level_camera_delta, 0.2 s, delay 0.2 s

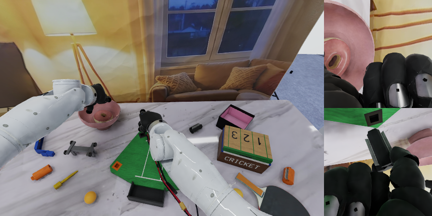R -94 516 429, -56 80 22, -31 4 -95, 29, tips -57 -110 191, -45 -149 201, -50 -116 104, -25 -109 113, -14 -106 107. L -334 459 536, -56 76 32, 49 0 87, 85, tips -54 87 212, -40 192 218, -23 116 122, -2 110 119, 11 106 111. Camera 619, -1 69 72, 100 2 0

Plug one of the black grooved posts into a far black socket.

R498514503497504503471t500500500i500500500 L500500500500500500502t500500500i500500500
